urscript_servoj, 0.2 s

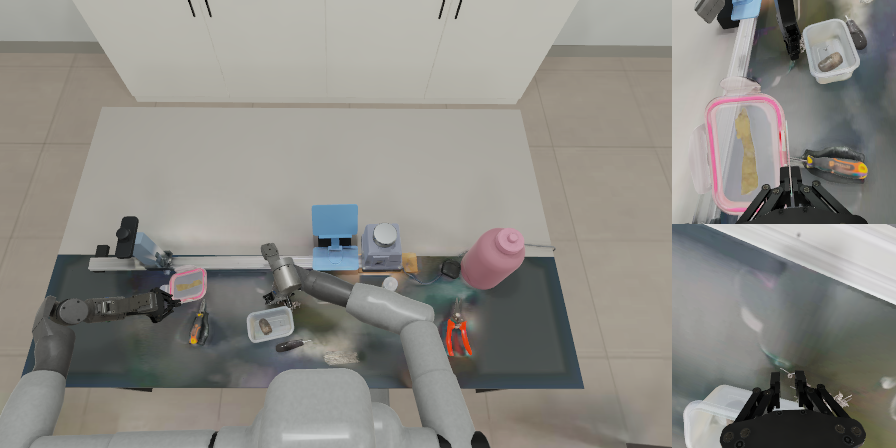R joints 64 -6 -84 -62 142 45 -67, 383 160 22, 1 21 -98, 40 -90 -19, 16. L joints -15 97 44 -81 -52 -30 -65, 344 413 142, 25 -70 -66, -97 -16 -20, 2. Camera 68 -9 1262, 42 -1 -91, 0 -100 1
servoj([1.1132, -0.1063, -1.4738, -1.0740, 2.4703, 0.7813, -1.1655]) # right
rq_move(200) # right
servoj([-0.2581, 1.6876, 0.7647, -1.4212, -0.8989, -0.5296, -1.1420]) # left
rq_move(248) # left

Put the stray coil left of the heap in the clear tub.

servoj([1.1034, -0.1107, -1.4811, -1.0610, 2.4549, 0.7838, -1.1499]) # right
rq_move(199) # right
rq_move(255) # left
